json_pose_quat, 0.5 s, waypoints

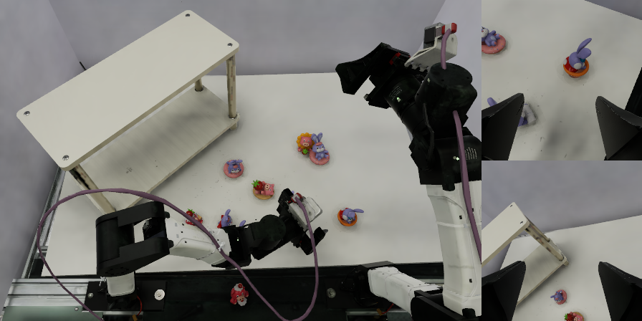R 325 -224 457, 96 26 -12, 18 -87 -46, 83. L 163 -170 123, 54 -83 -18, -84 -55 1, 83. Camera -165 9 952, 51 0 -86, -1 -100 0
{"right": {"position": [0.325, -0.224, 0.457], "rotation": [0.240, -0.743, 0.081, -0.620], "gripper": 0.083}, "left": {"position": [0.163, -0.170, 0.123], "rotation": [0.309, 0.677, -0.363, 0.562], "gripper": 0.083}}

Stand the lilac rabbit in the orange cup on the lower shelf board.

{"right": {"position": [0.325, -0.224, 0.458]}, "left": {"position": [0.160, -0.200, 0.119], "rotation": [0.333, 0.647, -0.364, 0.581]}}
